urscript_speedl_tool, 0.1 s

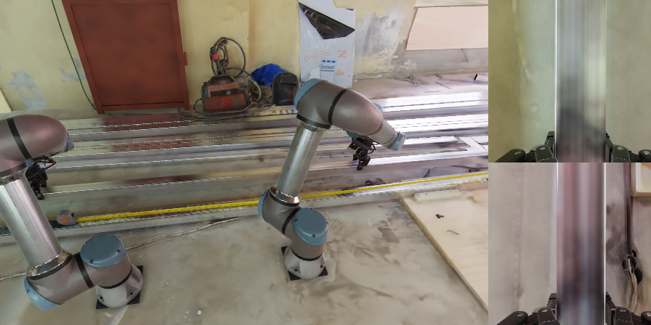R 551 931 1154, 0 100 0, 13 0 -99, 50. L -884 939 963, 1 100 -1, -13 1 99, 50. Camera 1003, 0 62 78, 100 0 0

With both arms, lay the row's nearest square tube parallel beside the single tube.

speedl(in_tool([0.001, 0.018, 0.006, 0.00, 0.00, 0.00]), a=5) # right
rq_move(228) # right
speedl(in_tool([0.002, -0.038, 0.006, 0.00, 0.00, 0.00]), a=5) # left
rq_move(225) # left
